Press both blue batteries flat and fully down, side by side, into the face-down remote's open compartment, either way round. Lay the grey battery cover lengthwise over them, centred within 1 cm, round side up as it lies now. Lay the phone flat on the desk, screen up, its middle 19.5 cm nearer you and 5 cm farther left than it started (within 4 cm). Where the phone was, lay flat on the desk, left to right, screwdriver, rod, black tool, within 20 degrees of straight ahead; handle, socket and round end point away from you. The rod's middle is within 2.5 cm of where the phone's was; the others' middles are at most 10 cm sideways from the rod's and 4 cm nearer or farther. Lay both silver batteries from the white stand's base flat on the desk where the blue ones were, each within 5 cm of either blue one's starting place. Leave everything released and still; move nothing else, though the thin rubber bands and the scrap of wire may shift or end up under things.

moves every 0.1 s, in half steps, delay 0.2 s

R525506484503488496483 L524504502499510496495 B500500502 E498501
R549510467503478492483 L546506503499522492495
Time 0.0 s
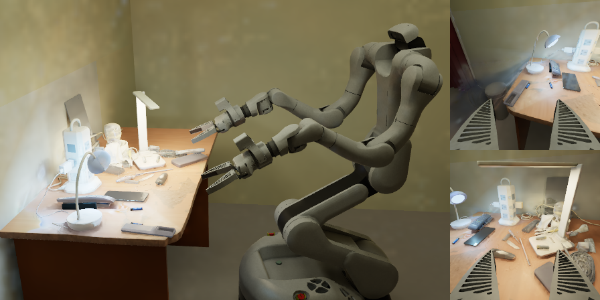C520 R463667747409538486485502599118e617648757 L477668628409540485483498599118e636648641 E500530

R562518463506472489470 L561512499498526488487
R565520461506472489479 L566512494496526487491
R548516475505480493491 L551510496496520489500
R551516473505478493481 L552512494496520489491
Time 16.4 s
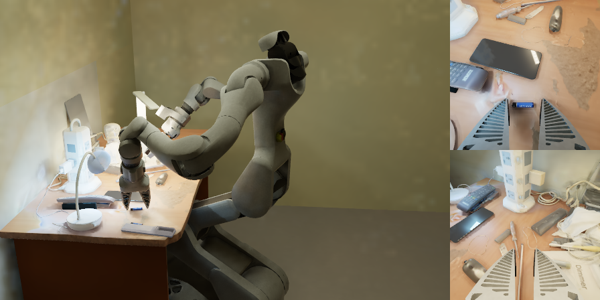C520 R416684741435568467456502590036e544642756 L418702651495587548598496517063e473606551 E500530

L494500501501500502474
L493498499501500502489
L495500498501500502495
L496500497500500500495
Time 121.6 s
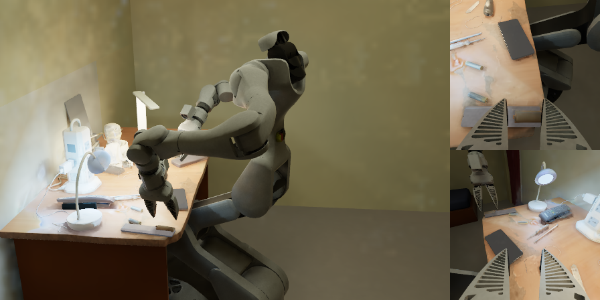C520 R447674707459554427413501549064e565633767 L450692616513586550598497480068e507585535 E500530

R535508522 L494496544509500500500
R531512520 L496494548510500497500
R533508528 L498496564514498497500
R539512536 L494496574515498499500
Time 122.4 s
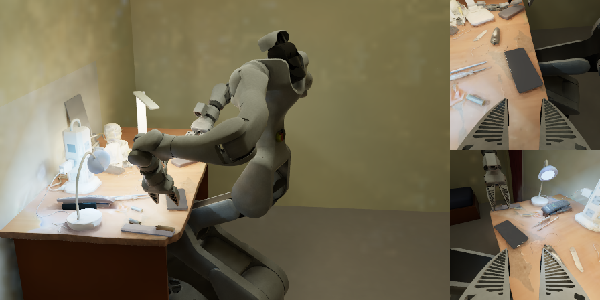C520 R458676717460555427413501549064e578626770 L450690638515577563598497480064e499590537 E500530

L496498543508500498500
L491498543506500499500
L490498562507498501500
L486496571507498501500
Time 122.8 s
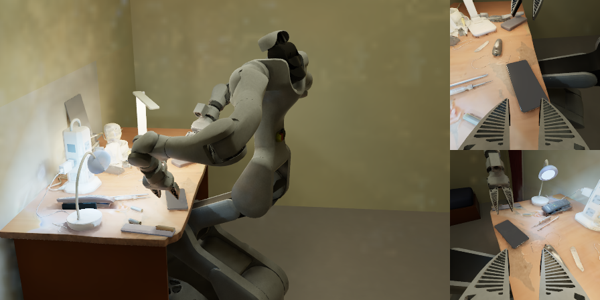C520 R459676717460555427413502549064e578626770 L449689651516571568598496481060e491591539 E500530

L490496546
L485498544
L484502560e454514524
L478498570501500502500e446516531
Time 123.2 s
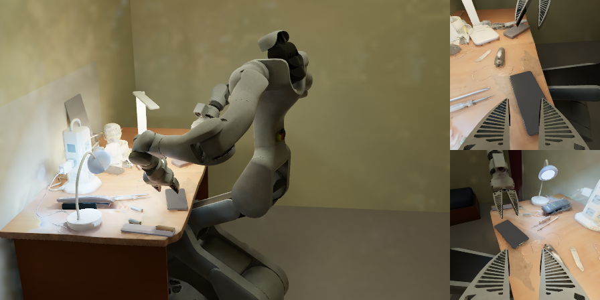C520 R459676717460555427413502549064e578626770 L448689661516569571598497481060e484591542 E500530

L473484551
L471488547500498504500
L480500560
L469494570496500505500e435514544
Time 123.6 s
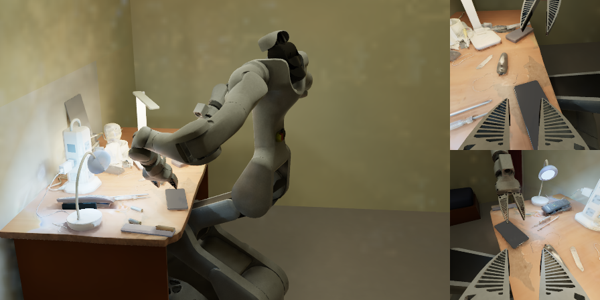C520 R459676717460555427413502549064e578626770 L446690672516569571598496482060e475593547 E500530

L461484546498500508500e473538521
L454474563498500510500e469558528
L466488572496498505500
L453478586495498507500
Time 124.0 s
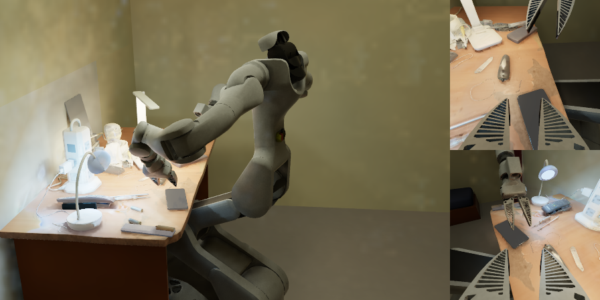C520 R459676717460555427413502549064e578626770 L444692681516571568598495482060e465596554 E500530

L459474560499500507500
L464474560501500506500
L475498559495498503500
L472492567496498505500
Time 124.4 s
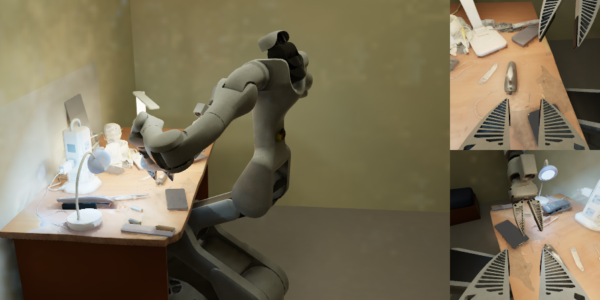C520 R459676717460555427413502549064e578626770 L439692694514575564598496483060e456607564 E500530

L473486555
L480490544498498501500
L485498535496498502500
L486496533
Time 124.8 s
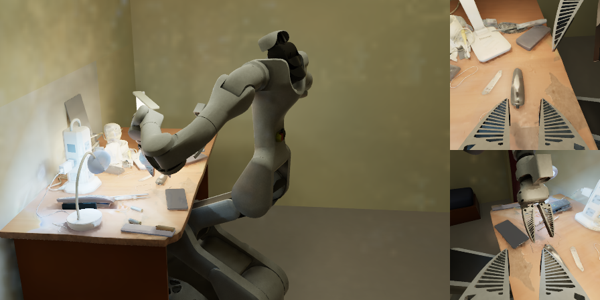C520 R459676717460555427413502549064e578626770 L435692703513577562599497484060e450612573 E500530

L488498524498500501500
L490500519
L491498516
L492502515498500501500
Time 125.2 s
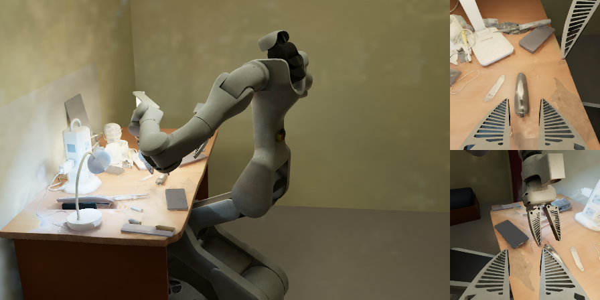C520 R459676717460555427413502549064e578626770 L434692708512578561599497484060e446614579 E500530

L494504514
L492500515
L494500510498498501500
L497502504
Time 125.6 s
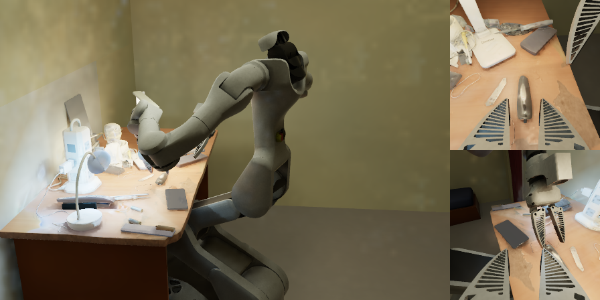C520 R459676717460555427413502549064e578626770 L432691711512579560599497484060e444614583 E500530

L499502503
L499502503
hold
hold
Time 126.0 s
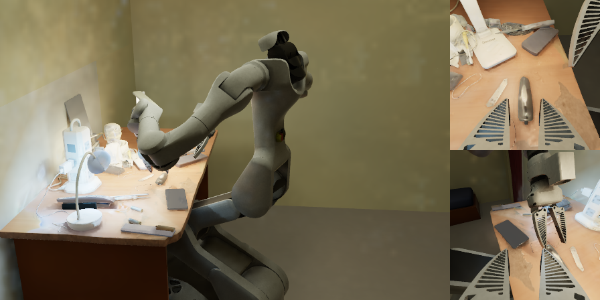C520 R459676717460555427413502549064e578626770 L432692712512579560599497485060e444615585 E500530

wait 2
L499518507
L500530513
L502528517
L503524514
L504520512
L503516510
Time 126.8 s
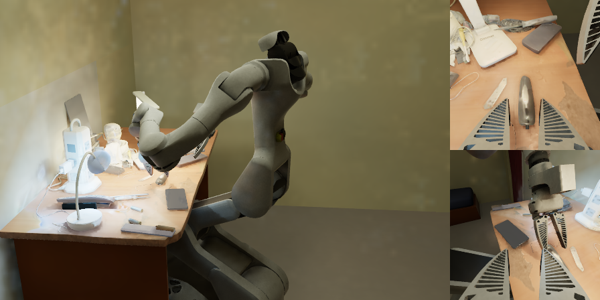C520 R459676717460555427413502549064e578626770 L432697714511580559599497485060e444617586 E500530

L503514510
L501508506
L501508506
L501512506
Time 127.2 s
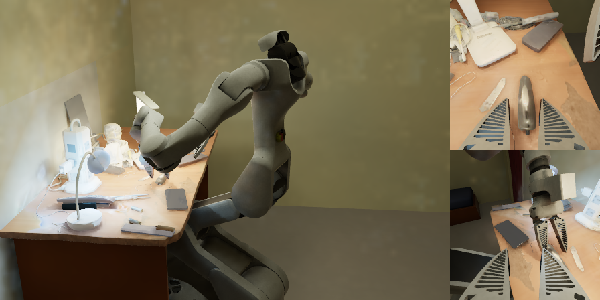C520 R459676717460555427413502549064e578626770 L432700716511580560599497485060e444618588 E500530

L503510505e496496505
L503506505e495494503
L500502504
L500502504500500500461
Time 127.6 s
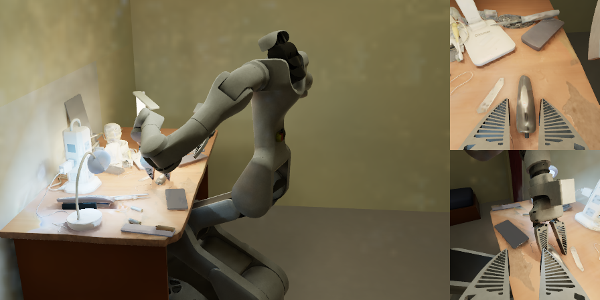C520 R459676717460555427413502549064e578626770 L433702717511580559599497485060e444619589 E500530

L504500503501502497461
L501498502502500499480
L503498501500500500488
L504500500499500498488
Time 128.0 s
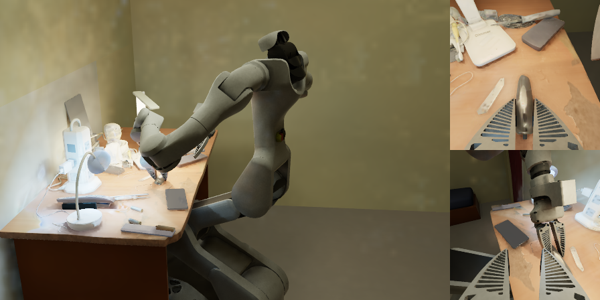C520 R459676717460555427413502549064e578626770 L432702717511580560599498485033e443618589 E500530

L504500500499500498488
hold
hold
hold
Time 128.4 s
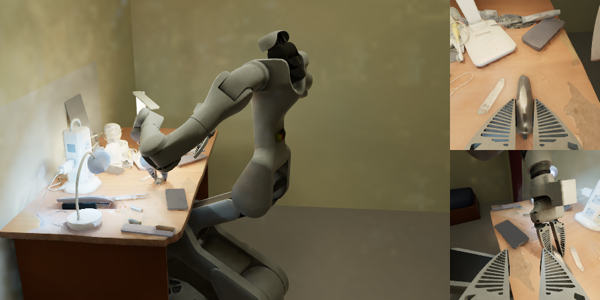C520 R459676717460555427413502549064e578626770 L432702717511580559599497485033e443618589 E500530

hold
L497472499500498500490
L496446497500496500490
L486450494501484502490
L482472487500474500490
L491494480499468498490
L493502479499464498490
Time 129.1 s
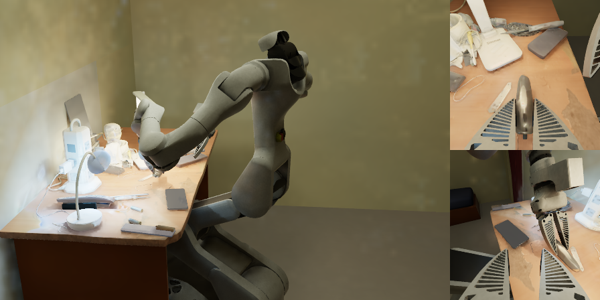C520 R459676717460555427413502549064e578626770 L429693717506579561600498493033e444618588 E500530

L498508479499462498490
L477502474498460501490
L467498468498454501490
L466502466498452501490
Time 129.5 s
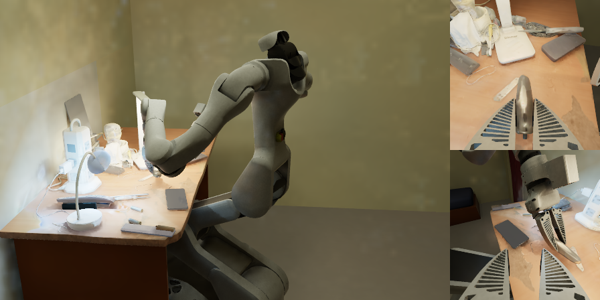C520 R459676717460555427413502549064e578626770 L428692715493579561599496516033e448624587 E500530

L471504466498450501490
L476506467499450498490
L480508467499452498490
L482508471501452497490e433382463
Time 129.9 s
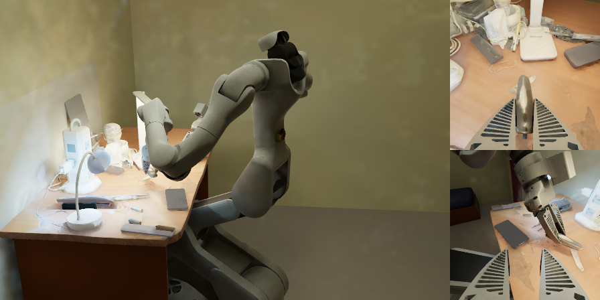C520 R459676717460555427413502549064e578626770 L420691709473579555589498545033e450626586 E500530

L471502470500456500490e380286471
L429486456498448505490e369236508
L403478436499436507490e366180593
L398476432501440506490e401228586
